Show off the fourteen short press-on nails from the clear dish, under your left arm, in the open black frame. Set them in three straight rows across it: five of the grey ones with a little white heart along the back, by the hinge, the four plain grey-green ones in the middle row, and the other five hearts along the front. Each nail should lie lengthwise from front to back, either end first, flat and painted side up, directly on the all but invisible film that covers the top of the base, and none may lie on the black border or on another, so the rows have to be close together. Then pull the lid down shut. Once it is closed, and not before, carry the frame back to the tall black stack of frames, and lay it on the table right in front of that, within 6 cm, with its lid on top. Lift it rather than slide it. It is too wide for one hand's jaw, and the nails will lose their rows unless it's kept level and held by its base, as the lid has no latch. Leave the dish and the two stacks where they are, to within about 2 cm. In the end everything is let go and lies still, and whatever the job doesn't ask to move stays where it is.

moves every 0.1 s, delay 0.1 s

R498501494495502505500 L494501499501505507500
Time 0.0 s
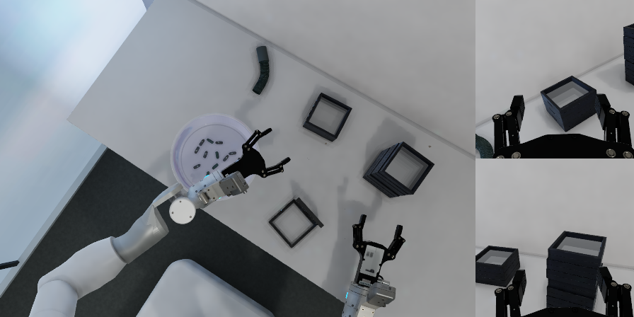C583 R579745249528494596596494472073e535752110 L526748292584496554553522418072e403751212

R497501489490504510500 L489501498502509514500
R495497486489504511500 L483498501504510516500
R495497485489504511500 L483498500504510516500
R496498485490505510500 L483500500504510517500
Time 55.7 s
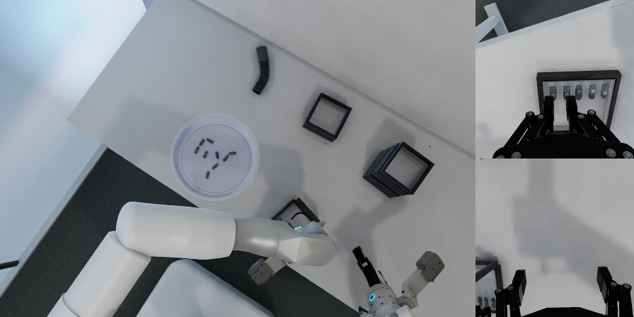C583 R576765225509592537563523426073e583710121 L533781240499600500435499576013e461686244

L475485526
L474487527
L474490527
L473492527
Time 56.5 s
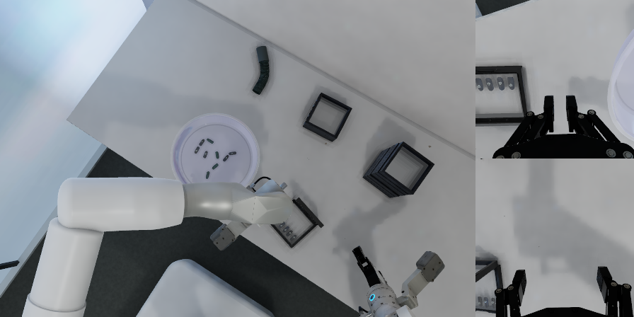C583 R576765225509592537563523426073e583710121 L513773259500600500434500575013e440677254

L472498527
L472500527
L471501526
L472503526
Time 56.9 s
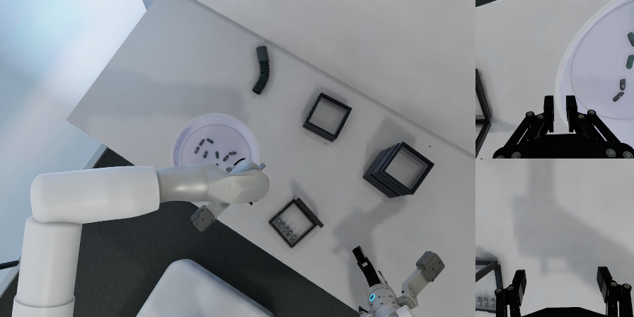C583 R576765225509592537563523426073e583710121 L502773270500600501434499575013e430677256

L472507526
L474508524500498500500
L484505515
L489508511
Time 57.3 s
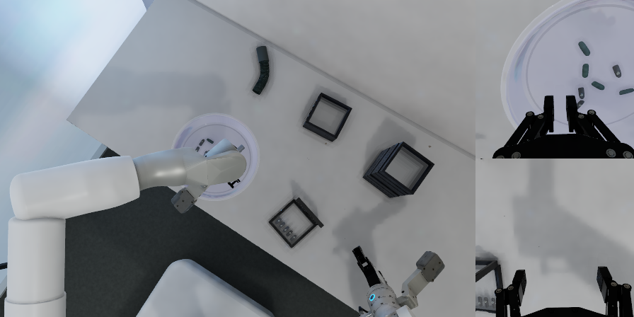C583 R576765225509592537563523426073e583710121 L491775279499600501433499574013e422680257

L490512510
L488514510e497502500
L491511508e499499500
L491507509
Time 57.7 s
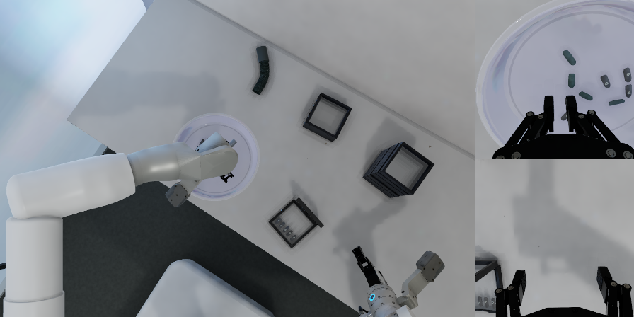C583 R576765225509592537563523426073e583710121 L488780282500600500433500574013e420681257

L496503506
L496505503500498500500
L498507503
L497508503e505497500
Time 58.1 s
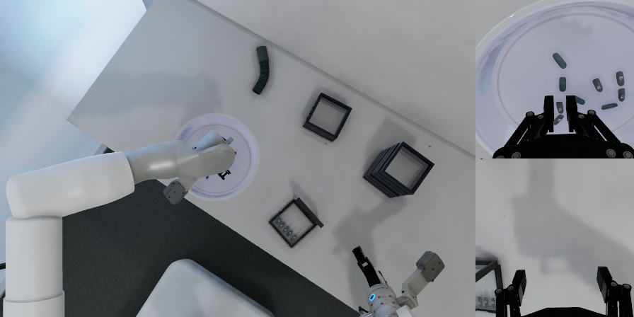C583 R576765225509592537563523426073e583710121 L486782283500600501432499573013e420682257

L498508502e506495500
L498506504
L499504503
L499502502
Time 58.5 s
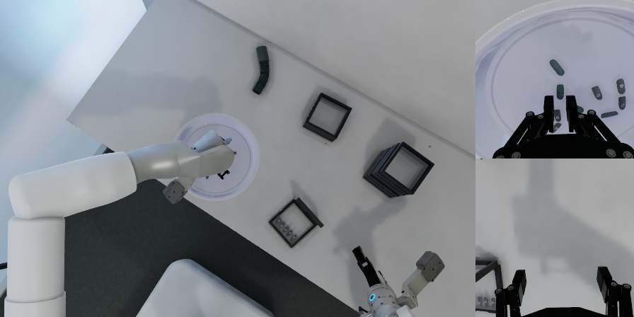C583 R576765225509592537563523426073e583710121 L485784284500600500432499573013e421681257

hold
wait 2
L500506501
L501511501
L501510500
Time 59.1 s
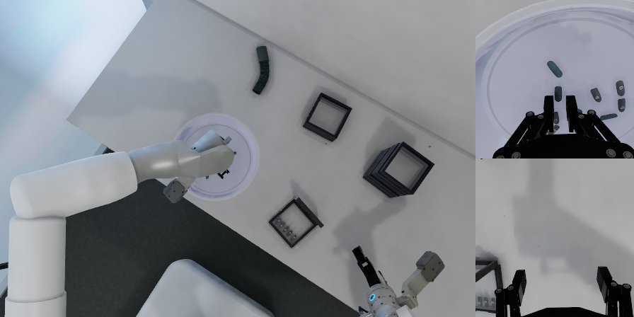C583 R576765225509592537563523426073e583710121 L485786284500600501432499573013e422682257

L500507500
L499505500
L498506499e503498500
L498505499500499500495e503497500
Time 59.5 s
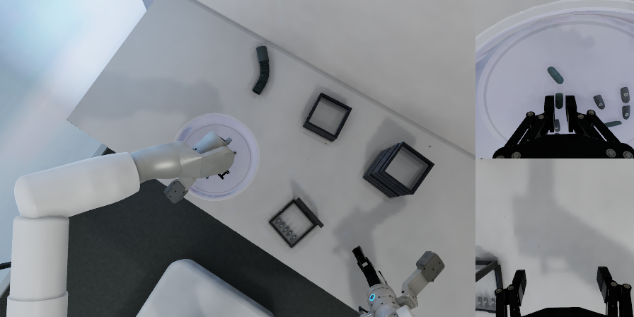C583 R576765225509592537563523426073e583710121 L486788284500600501432500573012e422683257

L497505499
L494505502
L494503501
L495503501
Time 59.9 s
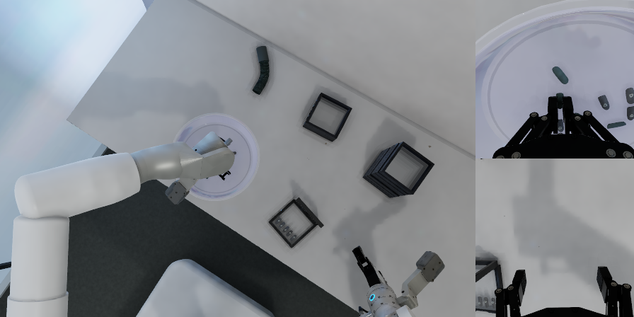C583 R576765225509592537563523426073e583710121 L486789284501600500431500573006e423683257

L495503501
L495497501
L496491501
L503479497
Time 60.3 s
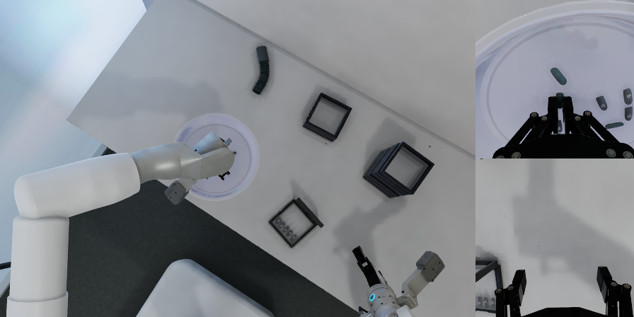C583 R576765225509592537563523426073e583710121 L486788283500600500431500573005e423682257

L511470495
L520472491501501500500
L526478486
L528482484
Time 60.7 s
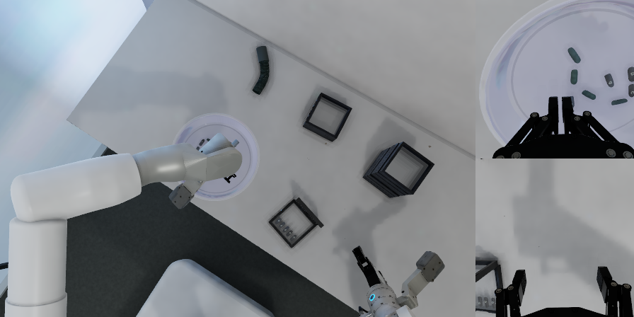C583 R576765225509592537563523426073e583710121 L491778280500600500431500572005e425677256

L518488491
L519492491501502500500
L525493486
L531491482
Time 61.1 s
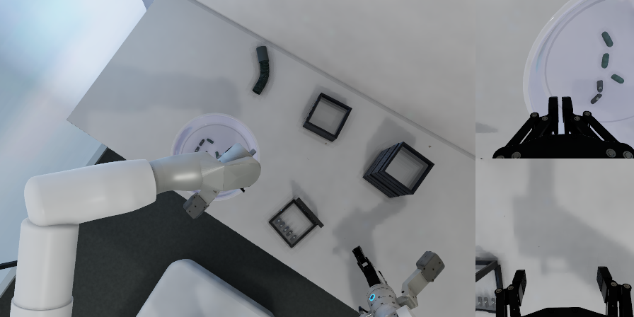C583 R576765225509592537563523426073e583710121 L500774274499600500432499573005e432674255

L521493489
L521496489
L526497485
L532498480
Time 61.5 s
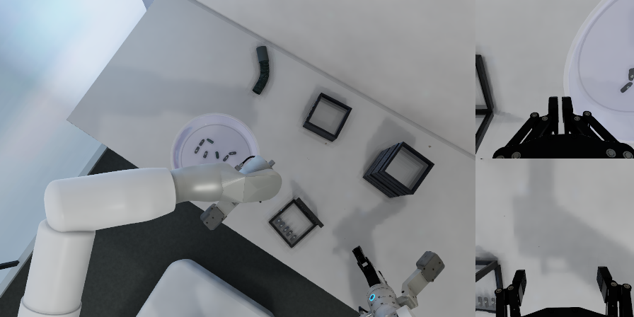C583 R576765225509592537563523426073e583710121 L509772268500600500432499573005e440673253

L521499487
L520502486
L525505483
L529506478500502500500
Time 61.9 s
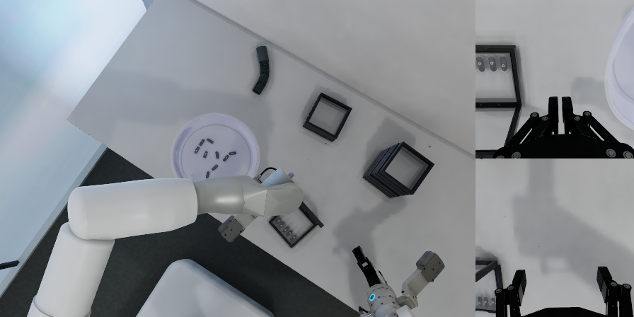C583 R576765225509592537563523426073e583710121 L519773262500600501432499573005e448674250

L519504486
L514508490e510515497
L512512491e508518498
L511514488
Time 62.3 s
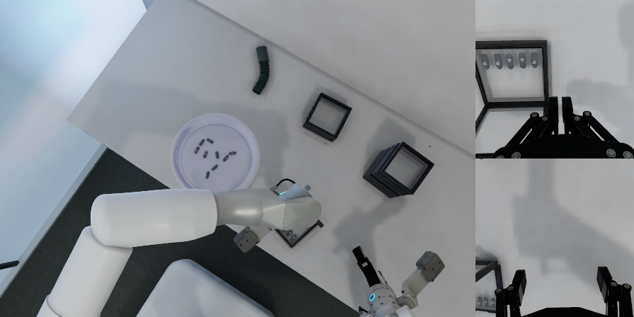C583 R576765225509592537563523426073e583710121 L527775257499600501433499575005e455677247

L509510492
L507508494
L505504496
L503504498
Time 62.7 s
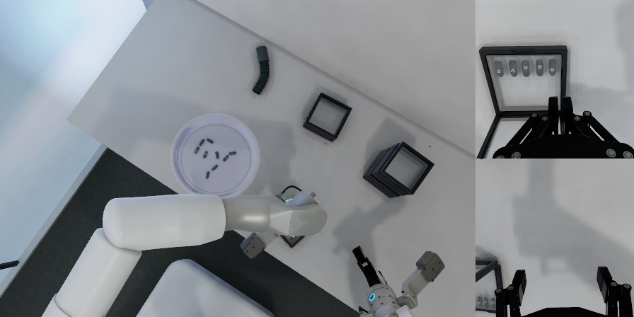C583 R576765225509592537563523426073e583710121 L530779253499600501433499575005e458682246

L502506499e498513502
L501508498e498515502
L500508498
L500507501
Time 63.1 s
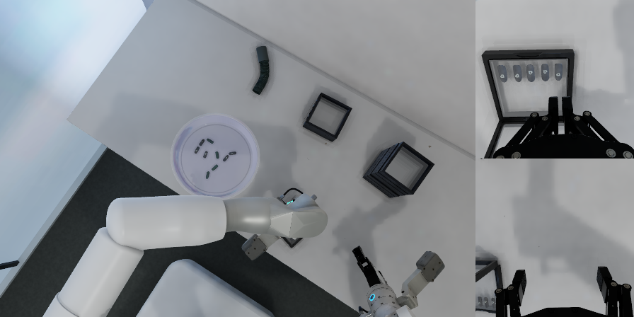C583 R576765225509592537563523426073e583710121 L531782253499600501434499575005e458685246

L501504501
hold
hold
hold
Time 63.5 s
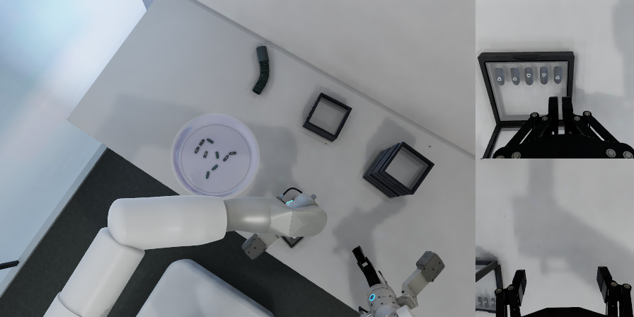C583 R576765225509592537563523426073e583710121 L531783253499600501433499575005e458686246

hold
L499494500
L498489501
L488481510500500500512
L479477516500500500512
L473480522501499500508
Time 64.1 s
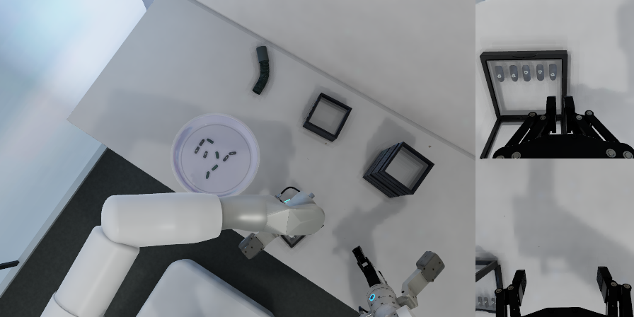C583 R576765225509592537563523426073e583710121 L528779254499600500434499575012e455683248

L471485522
L471488521
L471491521
L470493521
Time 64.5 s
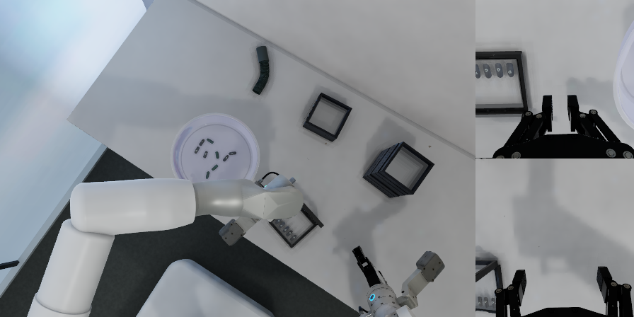C583 R576765225509592537563523426073e583710121 L517773262499600501434499575016e444678252

L470495521
L470497521500498500500
L468499521
L469500520
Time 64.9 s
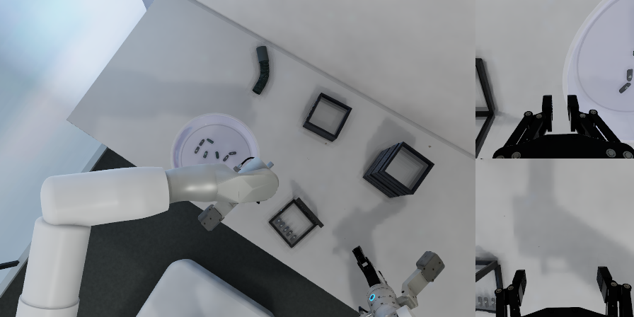C583 R576765225509592537563523426073e583710121 L505772270499600501433499574016e434677255

L470503520
L470507520
L471509518
L483506509
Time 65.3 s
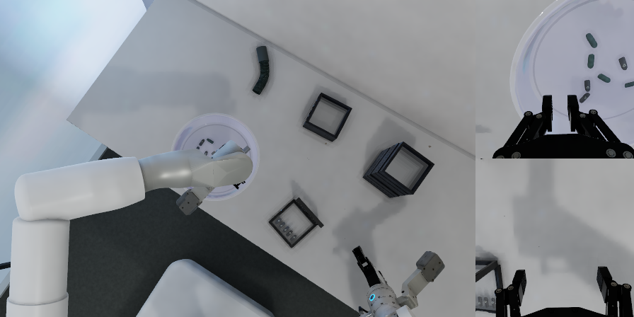C583 R576765225509592537563523426073e583710121 L493774278499600502433498574016e424678257

L489509505
L490513506
L488515506499499500500
L490512505e497500500
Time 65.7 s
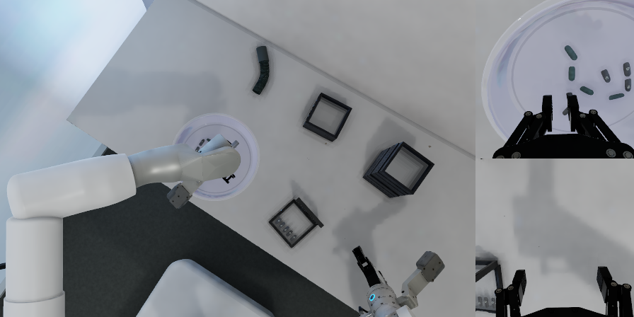C583 R576765225509592537563523426073e583710121 L488778281499600501433499574016e421681257

L492509505e499496500
L494504505
L498503502
L499505501
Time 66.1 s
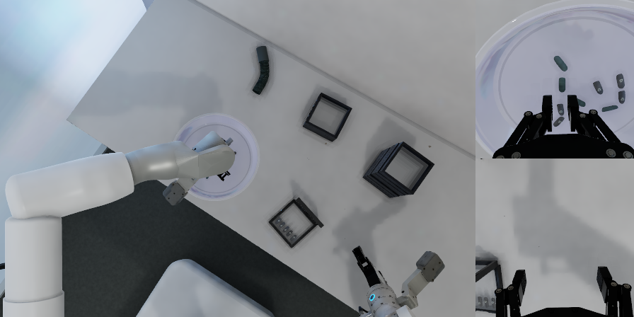C583 R576765225509592537563523426073e583710121 L486781283499600500432499574016e420682257

L498508501
L499508501500499500500
L499507501e505496500
L500505500e506493499
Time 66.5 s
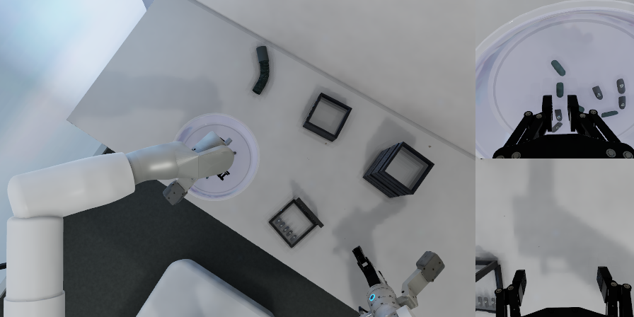C583 R576765225509592537563523426073e583710121 L486784283500600500432500573016e420683257

L499501502
L500499502
hold
hold
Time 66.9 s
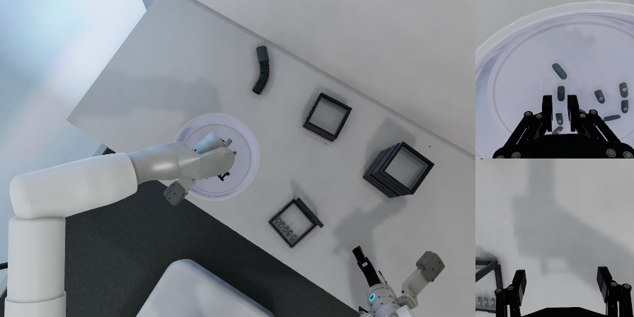C583 R576765225509592537563523426073e583710121 L486785283499600501432499573016e422681257

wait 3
L499505500
L499510500
L499511499
L500508499
L499508499
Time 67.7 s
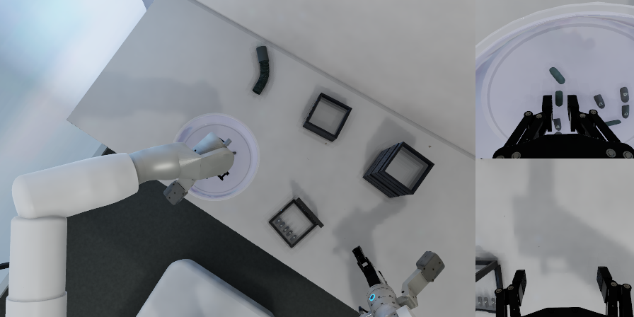C583 R576765225509592537563523426073e583710121 L485788283499600501432499573016e422683257

L498508498
L498507498500499500491
L497507498499499500491
L496506498
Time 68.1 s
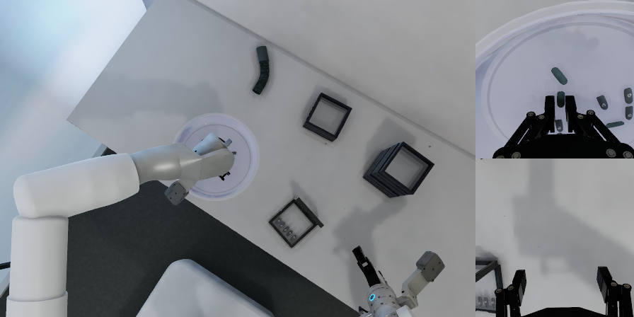C583 R576765225509592537563523426073e583710121 L486789283501600501432500573009e422683257

L495505499e502498500
L495505499e502498500
L495504499
L495498498
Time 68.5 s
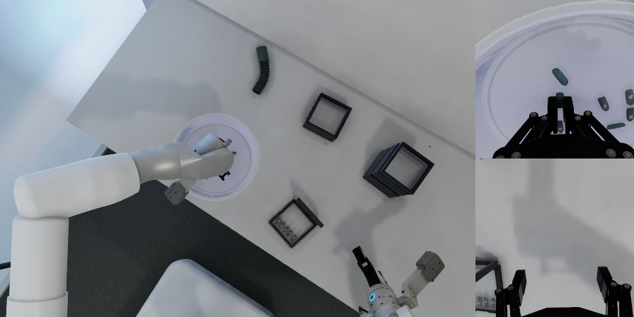C583 R576765225509592537563523426073e583710121 L486789283501600500431500573006e423682257

L496493498
L503479497
L508469495
L522465487
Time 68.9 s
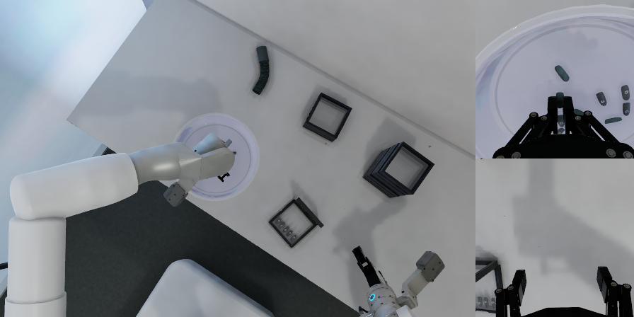C583 R576765225509592537563523426073e583710121 L486783282500600500431500572006e423679257

L534466478501502500508
L537477477
L533488480
L530493480
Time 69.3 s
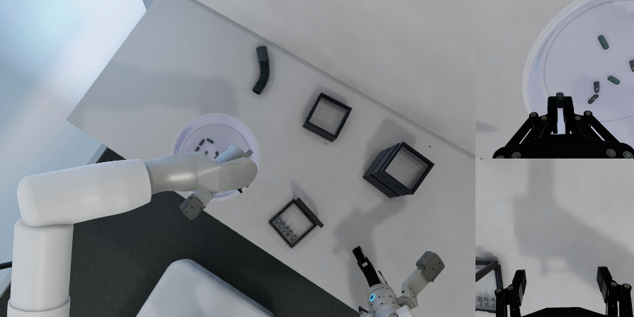C583 R576765225509592537563523426073e583710121 L498773274500600500432500573006e430672255

L520495487
L521498487
L527501484
L532502478
